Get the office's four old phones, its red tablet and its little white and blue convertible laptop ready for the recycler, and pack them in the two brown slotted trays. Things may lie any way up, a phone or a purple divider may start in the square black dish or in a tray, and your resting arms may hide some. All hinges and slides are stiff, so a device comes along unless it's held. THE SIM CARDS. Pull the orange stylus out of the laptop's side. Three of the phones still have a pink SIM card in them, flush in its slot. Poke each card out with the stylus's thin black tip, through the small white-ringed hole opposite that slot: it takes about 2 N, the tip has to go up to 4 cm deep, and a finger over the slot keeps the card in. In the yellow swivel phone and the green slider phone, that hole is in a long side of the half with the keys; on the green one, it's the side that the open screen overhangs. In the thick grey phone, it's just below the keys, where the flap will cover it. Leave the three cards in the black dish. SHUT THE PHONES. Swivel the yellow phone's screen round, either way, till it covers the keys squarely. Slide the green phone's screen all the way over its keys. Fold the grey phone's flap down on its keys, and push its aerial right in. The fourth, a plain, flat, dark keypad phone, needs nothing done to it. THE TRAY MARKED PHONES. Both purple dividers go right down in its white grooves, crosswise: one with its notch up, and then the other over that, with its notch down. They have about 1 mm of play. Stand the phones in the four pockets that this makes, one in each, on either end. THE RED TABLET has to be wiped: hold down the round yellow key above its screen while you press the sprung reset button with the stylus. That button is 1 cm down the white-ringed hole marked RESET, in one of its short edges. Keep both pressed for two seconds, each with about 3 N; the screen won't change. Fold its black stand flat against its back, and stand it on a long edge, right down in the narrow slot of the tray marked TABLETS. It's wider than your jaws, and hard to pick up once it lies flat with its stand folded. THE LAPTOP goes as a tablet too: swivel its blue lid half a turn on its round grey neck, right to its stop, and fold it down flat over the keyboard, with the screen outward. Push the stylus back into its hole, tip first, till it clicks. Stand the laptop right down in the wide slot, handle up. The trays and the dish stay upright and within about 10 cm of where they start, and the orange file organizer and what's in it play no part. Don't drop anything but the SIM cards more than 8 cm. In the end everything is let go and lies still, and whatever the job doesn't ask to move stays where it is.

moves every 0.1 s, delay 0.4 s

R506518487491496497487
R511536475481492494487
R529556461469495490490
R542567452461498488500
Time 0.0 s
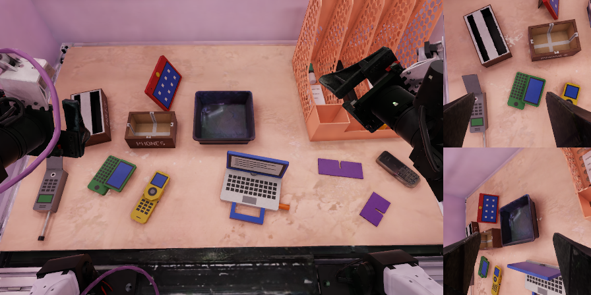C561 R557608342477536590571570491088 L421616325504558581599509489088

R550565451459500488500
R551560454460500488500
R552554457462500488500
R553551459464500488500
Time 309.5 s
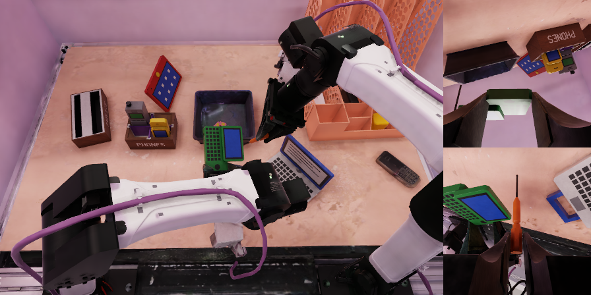C561 R521634330460591506591541490013 L496647315465577553406470481052

R500499507
R500500505
R501501503
R500500501
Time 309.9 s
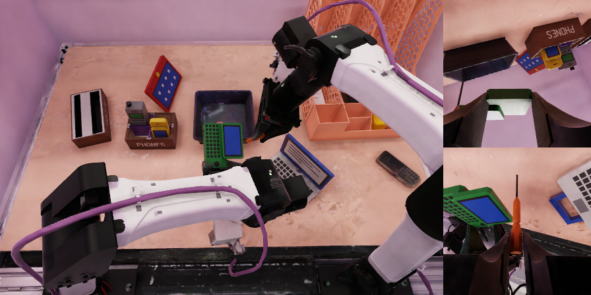C561 R520635330460592507591540490013 L496646316464576553407469482052

hold
hold
hold
hold
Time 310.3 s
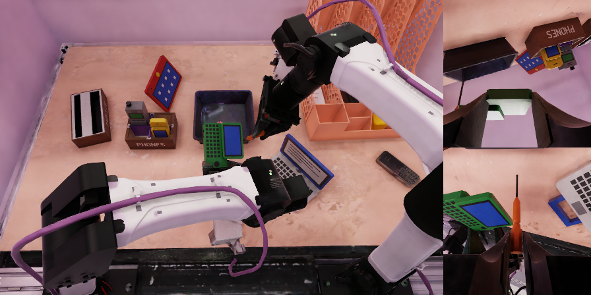C561 R520635332462592508591539489013 L496646316464576553407469482052

hold
R493499499
R487497498499502500490
R481495497
R480495496
R482494495
R482494495 L502500500
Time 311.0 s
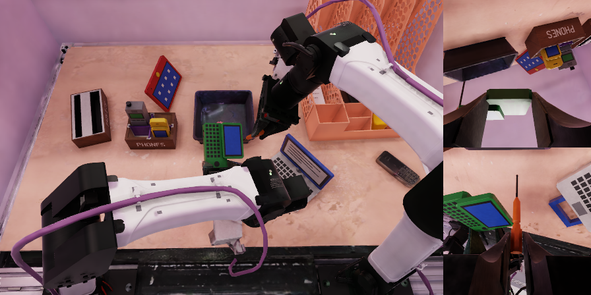C561 R519634332462592509591539489013 L496646316464576553407469482052

R482493494 L504500500
R482493494499499503490 L504500500
R484493495499499503490 L504500500
R484493495499498504490 L504500500
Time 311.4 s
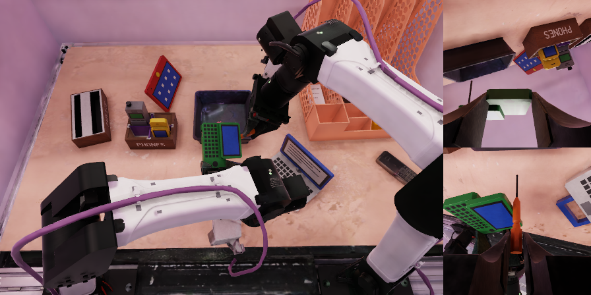C561 R514633332464593510592537488013 L495645316463576553407468481052

R484493496499498504490 L504500500
R483493496500498504490 L504500500
R485494496500498504490 L503500500
R488495497500499504490 L503500500
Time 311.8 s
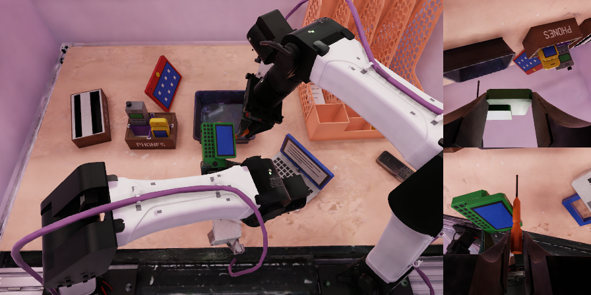C561 R511632331465593510593536488013 L495645316463576553407468481052

R490496497499499504490 L502500500
R491496497499499504490
R491496497499499504490
R491497497499499504490
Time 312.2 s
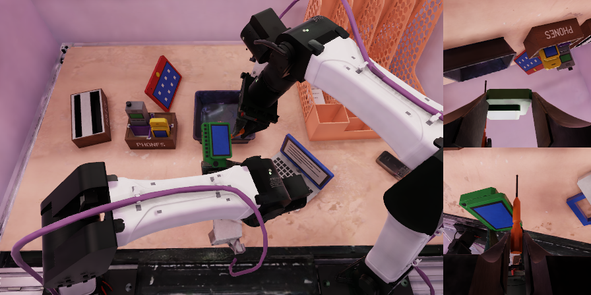C561 R509631331465593510593536489013 L496645316464576553407469481052

R491497497499498504490
R492497498499498504490
R493497498499498504490
R495498498499499503490
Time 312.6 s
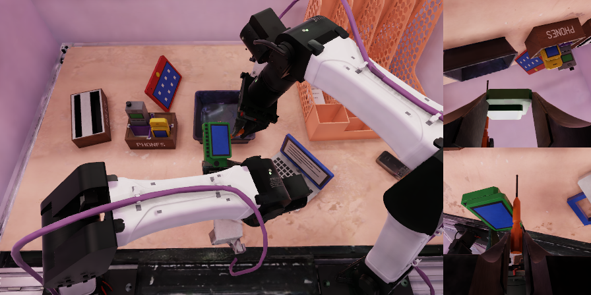C561 R509631330465593510593536489013 L496646316464577553407469481052

R498499499
R499499499
hold
R510502502
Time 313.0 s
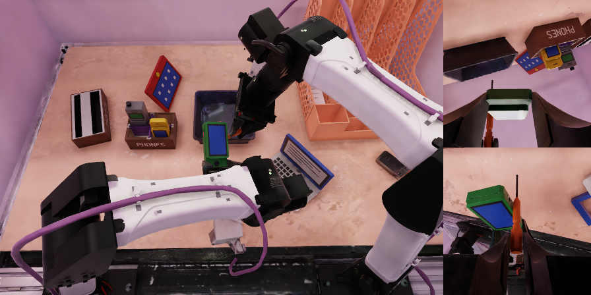C561 R507631330463593510592538489013 L496646316464577553407469481052

R520505506500501500490
R519505505
R518505504
R518495502495510500490
R521488501489520502490 L498499499
R524481504483531505490 L498499499
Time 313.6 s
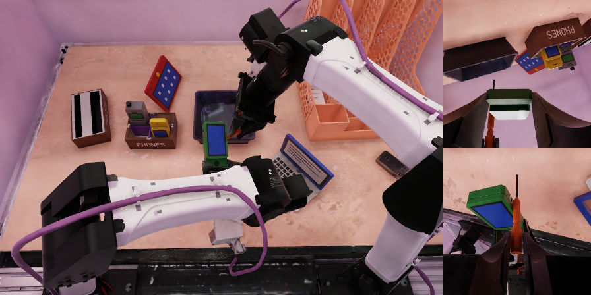C561 R507631330461592508591540489013 L496646316464577553407470481052

R527475507479538505490 L498499499
R531469511477544505490 L498499499
R534464513476547505490 L498499499
R538463516476550505490 L512504503499504489490
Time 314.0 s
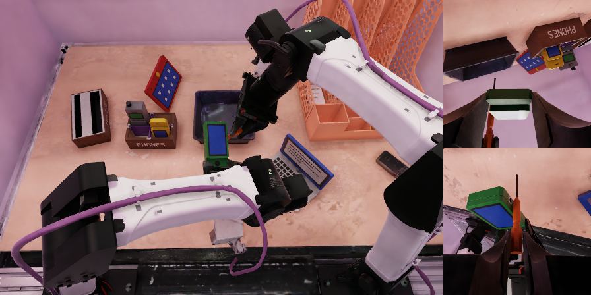C561 R507631330458591505589542483013 L497646316465577554406470482052

R541463518475552505490 L526510507497509476490
R543461519478550505490 L541507515501513459490
R543460520481548505490 L550502523505515447490
R539466515485539503490 L553495531509514440490
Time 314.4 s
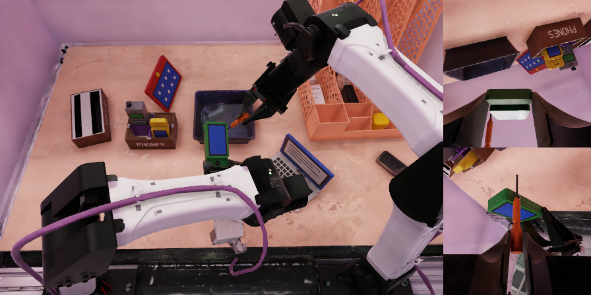C561 R511624336449586503568542439013 L497646316465577554406471482052

R534472510489531501490 L556489534511513436490
R527483502492521498490 L553483534513512436490
R522491497494514496490 L548478533515511436490
R520496494496509495490 L541474530515511441490
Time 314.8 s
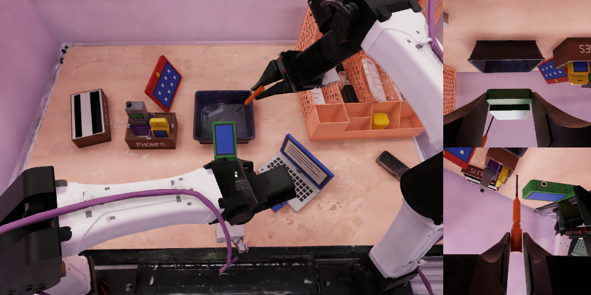C561 R519613344444582510530531410013 L503647318498583556400503492052

R520496494498507495490 L536470527515510445490
R520497494499506494490 L530469524514509451490
R520497494500505494490 L526475520513509457490
R518498494500504494490 L520483516511508464490
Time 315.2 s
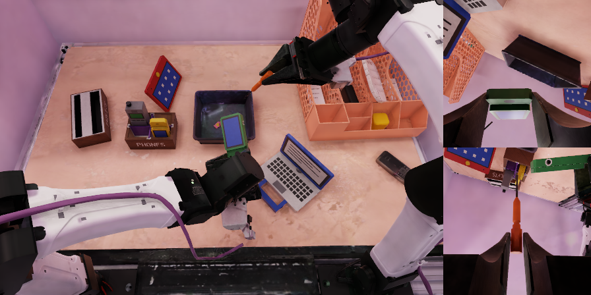C561 R521609347443581513513525404013 L511649325538570560412548500052

R514500496500503495490 L515487512509507470490
R508505498499502496490 L513484509508506472490
R503507501499501497490 L511481508507506472490
R501507502 L508487507505506475490
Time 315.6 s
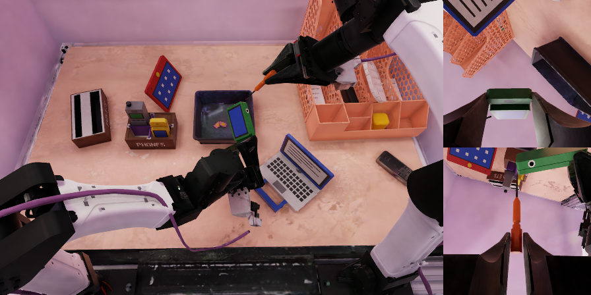C561 R524607347444581514510524403013 L517647332563546563435575510052

R499505501 L506495506503506477490
R499505501 L503504507502504482490
R498504501 L501509507502503485490
R494507506501499501490 L500504505502502487490
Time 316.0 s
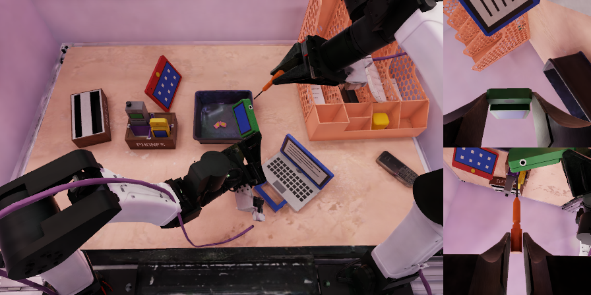C561 R526606346447583516508524403013 L520646335572530562451586516052

R490509511504499501490 L499495503503502489490
R490515508502499501490 L499487502504502489490
R492518504500499500490 L499485501504502490490
R492512501 L499488501504502491490
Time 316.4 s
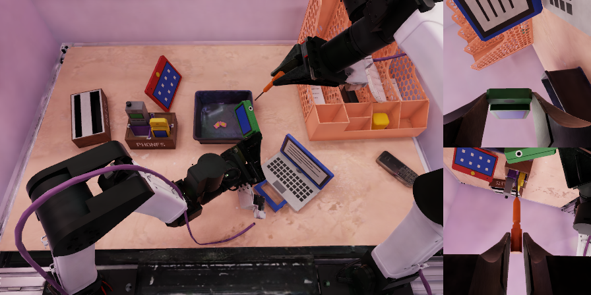C561 R527607346448584516508524403013 L521651337576524561459590516052

R493504501 L498491501503502492490
R493498502 L498492501503502493490
R494497502 L498493499502501495490
R495498501 L500492498502501496490
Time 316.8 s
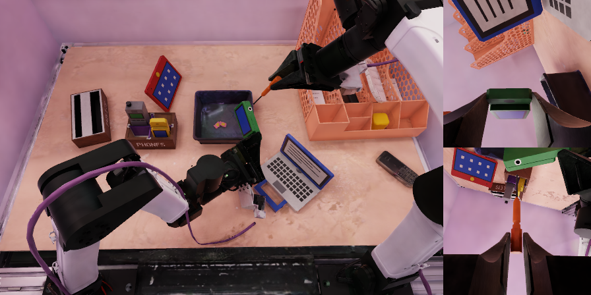C561 R526613347448584515508522403013 L522651337577521561462591516052

R495498501 L501491498502501497490
R495498500 L501493499502500498490
R497498500 L500496499
hold
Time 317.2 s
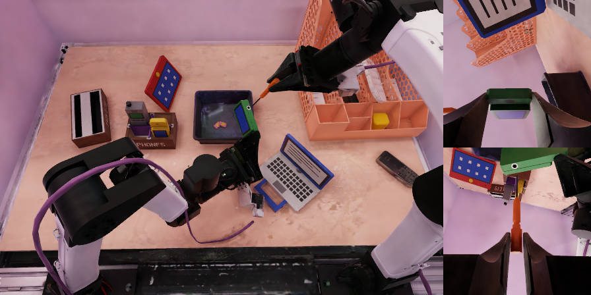C561 R526613347448584515508522403013 L521651338578517560466592517052

hold
hold
hold
R500502501
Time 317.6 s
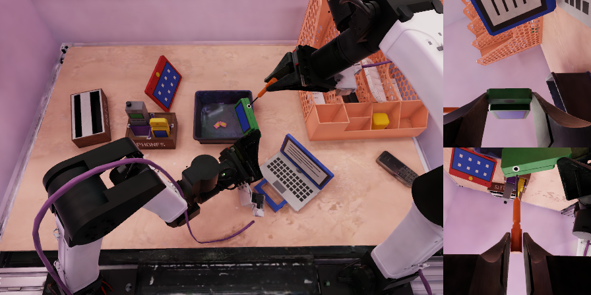C561 R524613347448584515509523403013 L521649338579514560469593519052

R499505502
R498507503
R498506502
R499503502
R499502501
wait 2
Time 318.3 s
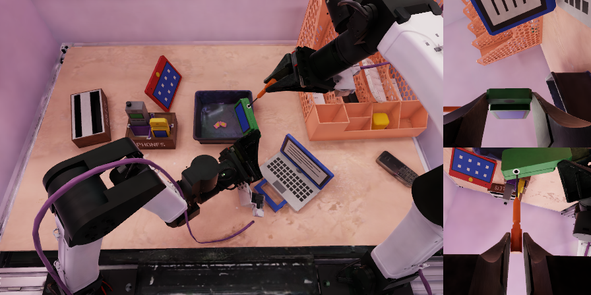C561 R524615348448584515509523403013 L521649338579514560469593519052

hold
hold
hold
hold
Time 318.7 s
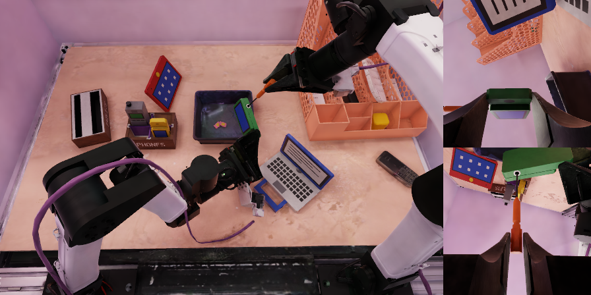C561 R524615348448584516509524403013 L521649338579514560469593519052

hold
hold
hold
R499502501
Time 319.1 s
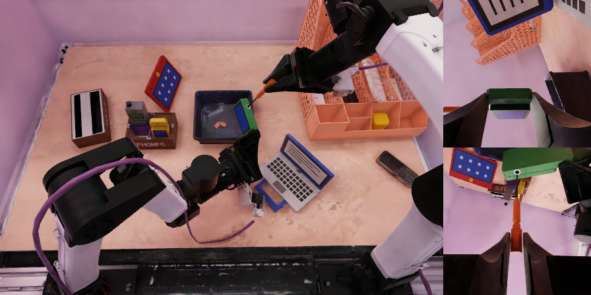C561 R524615348448584516509524403013 L521650338579515560468593519052

R499504501
R498507502
R498508502
R499505503
R499502502 L501498500
L501497500
L501497500
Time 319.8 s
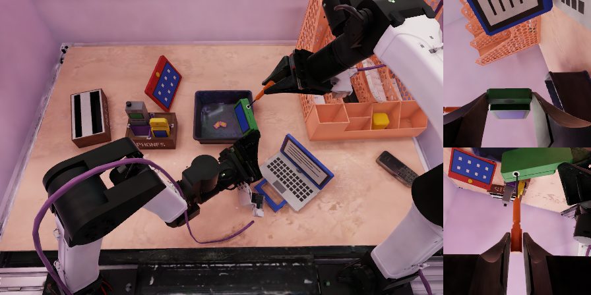C561 R524617348448584515509523403013 L521650338578515560468593518052

L501498501
L501498501
L500498501
L501498500
L501498500
L501498500
L500498501
L500498501
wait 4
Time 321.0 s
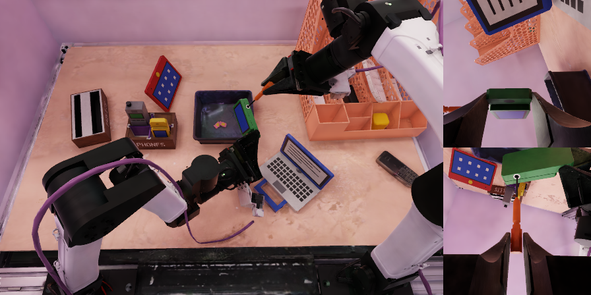C561 R523617348448584516509523403013 L521650338578515560468593518052

R499502502
R497505504501500500490
R497505504
R497508504
R497510505
R497510505
R497511505
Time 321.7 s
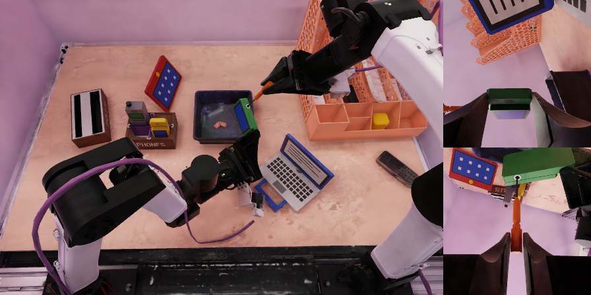C561 R523617349448584516509524403013 L521649338578515560468593519052

R497511505
R497511505
R497512505
R496513506
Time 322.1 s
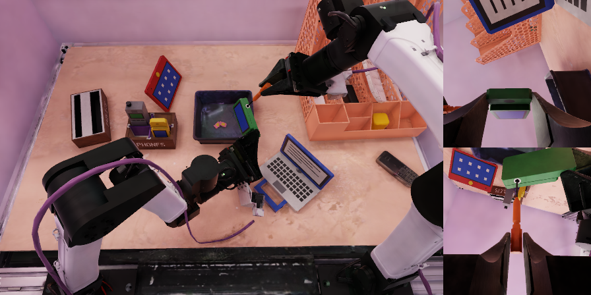C561 R522619349448584516509524403013 L521649338578515561468593519052

R497512506
R497513505
R497514504499500500490
R497515503
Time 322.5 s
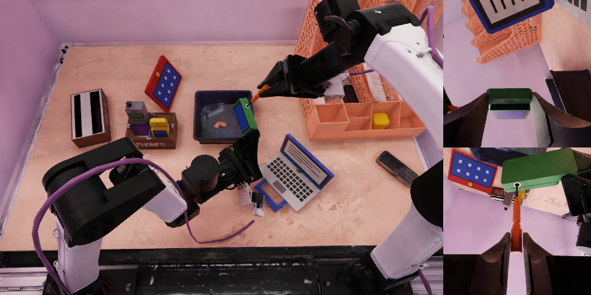C561 R522621349448584516509524403013 L521649338578515561468593519052

R498512503
R499510502
R499508502
R499508502
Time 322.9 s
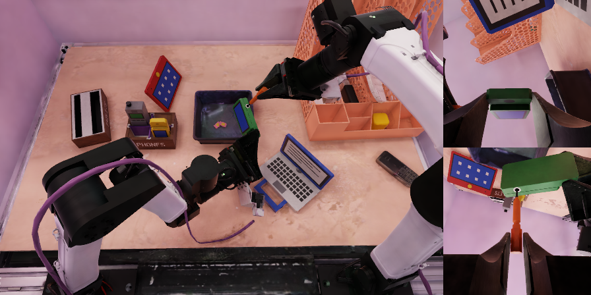C561 R521623350448584517509525404013 L521649338578515561468593519052

R499507502
R499507502
R499507502
R499507502
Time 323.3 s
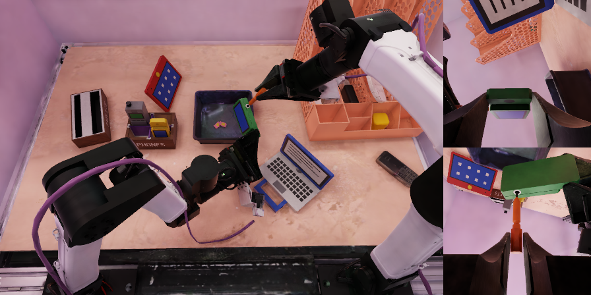C561 R521624350448583517509525404013 L521649338578515561468593519052

R500506501
R500503500
hold
hold
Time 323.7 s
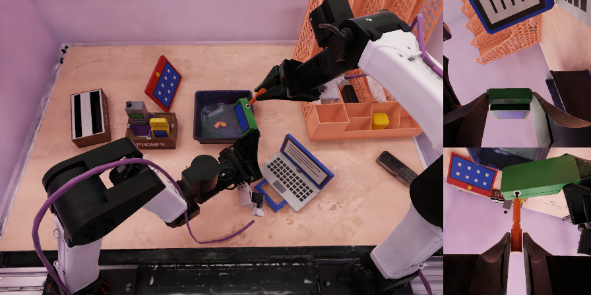C561 R521625350448584517509525404013 L521649338578515560468593519052

hold
R504495497498500500490
R507491494
R508487493
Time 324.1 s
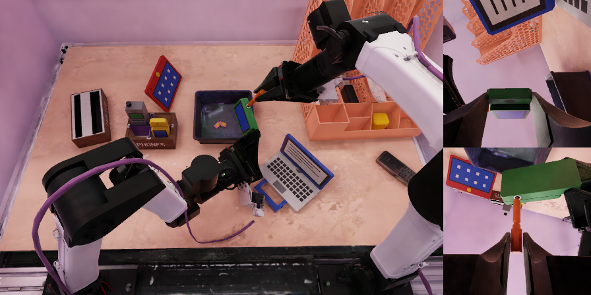C561 R520626350448584516509524403013 L521649338579515560468593519052

R509481493
R509477491
R509474490
R510473490499499500490
R510472489
R511472489
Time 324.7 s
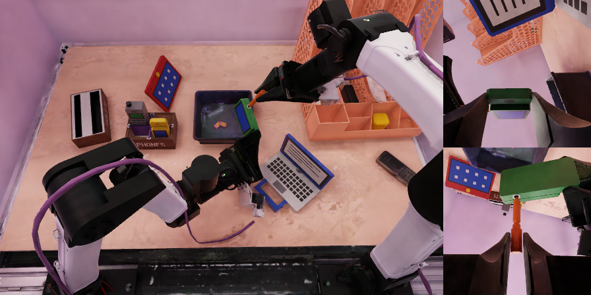C561 R521625350448584515509523403013 L521649338579515560468593519052

R510474489
R510474492
R509473494502499502490
R508479495
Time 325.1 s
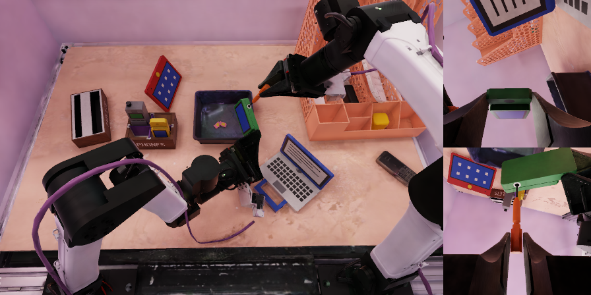C561 R522620349449585515508522403013 L521649338579515560468593520052

R506488496
R505489495
R504489496
R504489496
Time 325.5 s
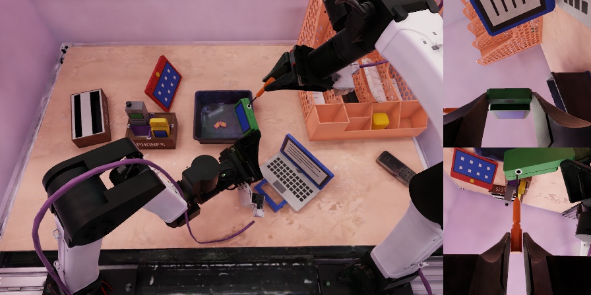C561 R524614348449585516508523403013 L521649338579515560468593519052

R504489497
R504489497
R502490498
R501493498
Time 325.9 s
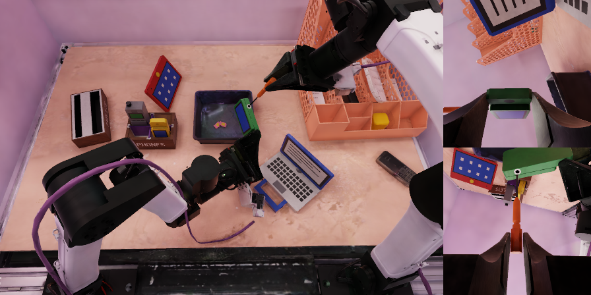C561 R524614348449585515508522403013 L521649338579515560468593519052

R500495498
R500497499
R500497499
R500497500
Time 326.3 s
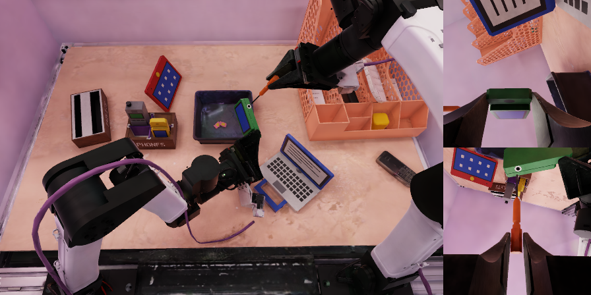C561 R525612348448584515509523403013 L521649338579515560468593519052

R500497500
R500497500
R500498500
hold
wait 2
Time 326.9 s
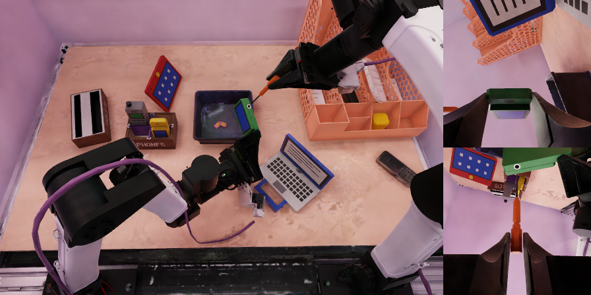C561 R525612347448584515509523403013 L521649338579515560468593519052

hold
hold
L486491505495493491490
L472481511489486482490
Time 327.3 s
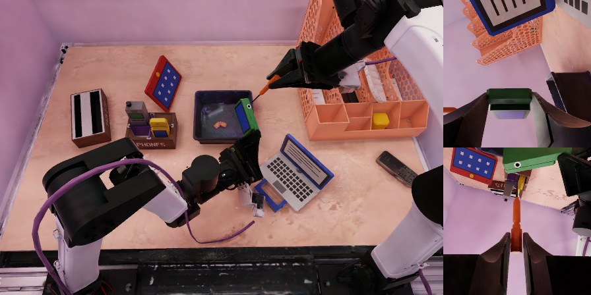C561 R525611347448584516509524403013 L521649338579515560468593519052

L457476513481480473490
L446471513476476466490
L435467514473473461490
L429470514471471458490
L425476512469470458490
L425482510468469458490
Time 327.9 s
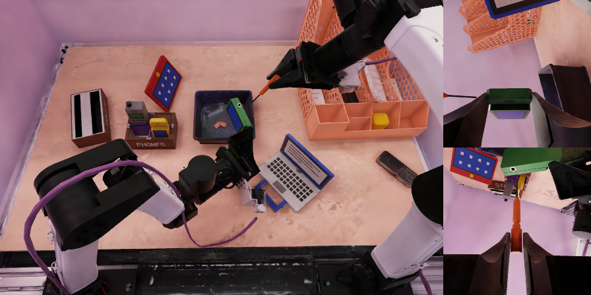C561 R525611347448584516509524403013 L518648339575513565476597508052

L428486508468471458490
L430490506468472458490
L432495505468474458490
L436497505467475458490
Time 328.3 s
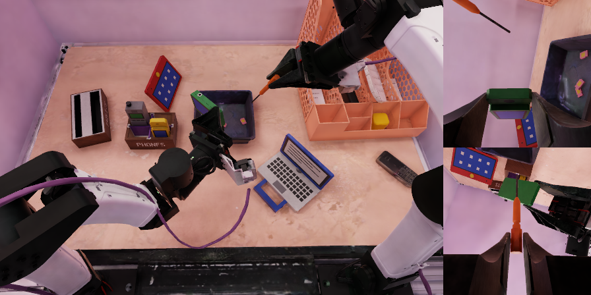C561 R525611347447584516509524403013 L500633343560502580517597485052

L441494507468477458490
L445491507468478457490
L443489508471478458490
L441489508472478459490
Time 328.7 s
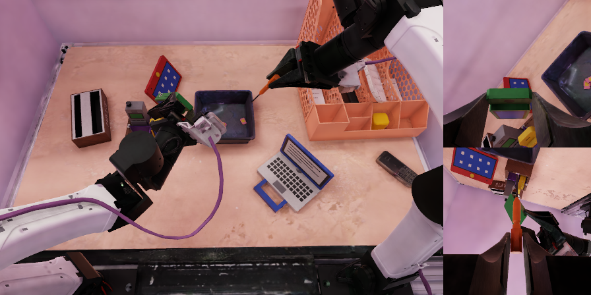C561 R525611347447584516509524403013 L476620346534501594567570475052

L448494508478480467490
L455499507484483474490
L476512503492491483490
L491521503499497489490
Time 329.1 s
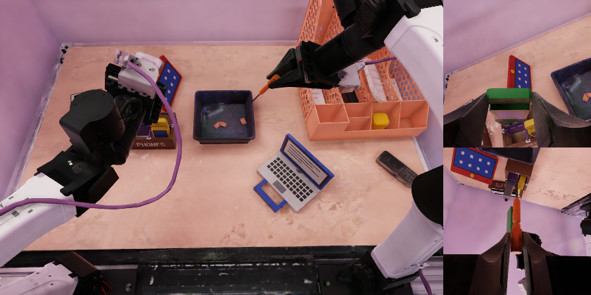C561 R525611347447584516509524403013 L456608350512510599595528485052

L501528502503500493490
L503532502505501495490
L501530502507501496490
L501524502508501496490
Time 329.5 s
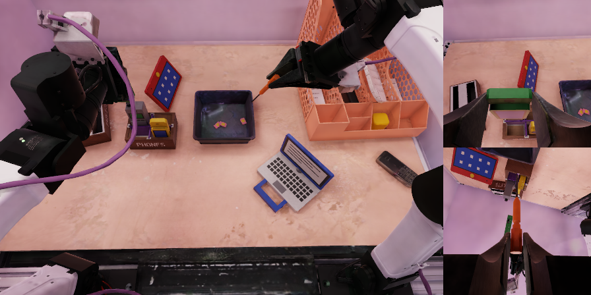C561 R525611347447584516509524403013 L442604353498519598600502502052

L500527501507501497490
L499533500505500498490
L498543499501500499490
L498552497497500500490
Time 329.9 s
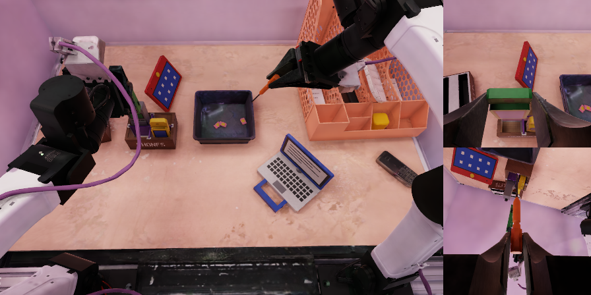C561 R525611347447584516509524403013 L442615352498518598600499502052

L498537498
L498520500
L499504502
L499501502
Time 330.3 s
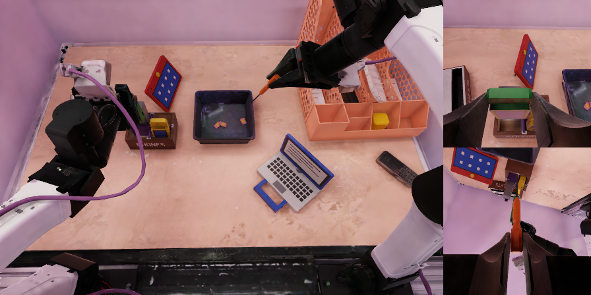C561 R525611347448584516509524403013 L442626351499517599600498501052

L499505501
L498507500
L498508499
L498508499
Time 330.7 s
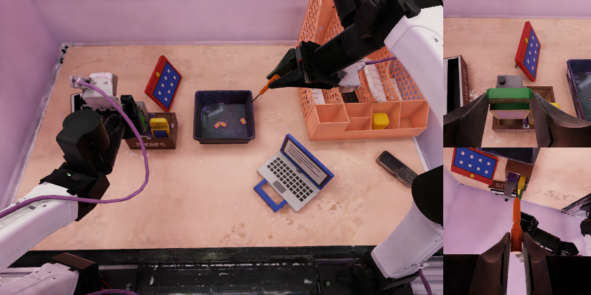C561 R525611347448584516509524403013 L442631351499518598600498501052

L499505499
hold
hold
hold
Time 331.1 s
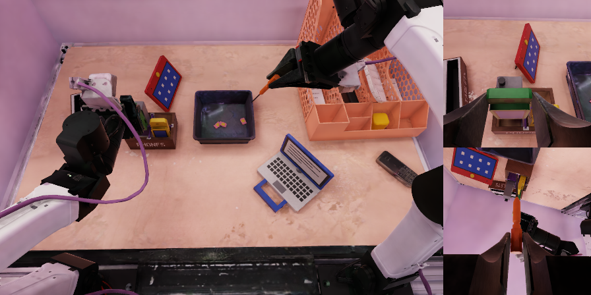C561 R525611347448584516509524403013 L442632351499517599600497502052

hold
L499503501499500500490
L498506502498499501490
L498508503497499501490
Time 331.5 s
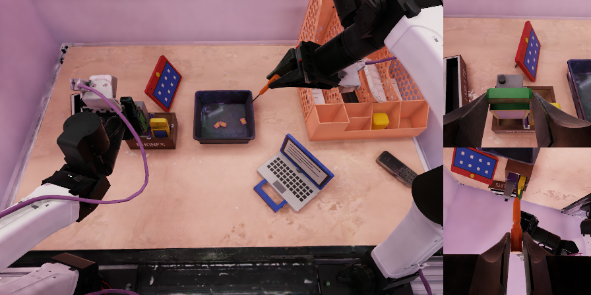C561 R525611347448584516509524403013 L442633351499518598600497501052

L499507502
L499502501
L499502502
L500504503498499501490
L500505503
L500507503
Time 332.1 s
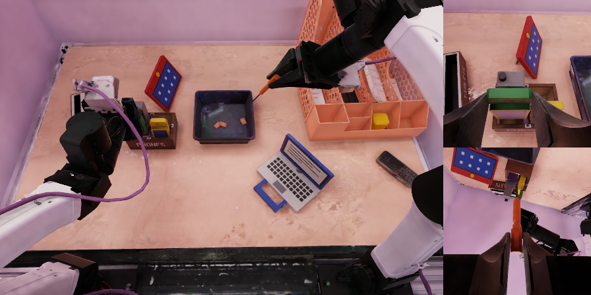C561 R525611347448584516509524403013 L441635351499520598600498502052

L500505503498499501490
L500504503
L501504502
L501504501
